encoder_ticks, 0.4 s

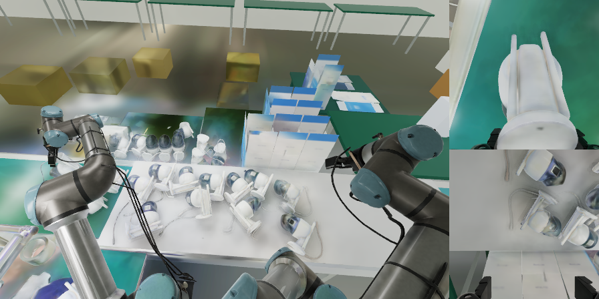R joints 45 -127 111 -96 -69 -41, 378 -319 544, 49 2 -87, -1 100 1, 87. L joints 128 -32 38 -101 -66 -76, 546 982 256, -18 38 -91, -91 -42 1, 72. Camera -103 70 1098, 69 3 -72, 6 -100 3
2559,608,3316,959,1261,1576,87,3500,1680,2482,897,1302,1185,72

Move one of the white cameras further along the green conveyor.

2559,608,3316,959,1261,1576,88,3551,1769,2369,758,1256,1533,32
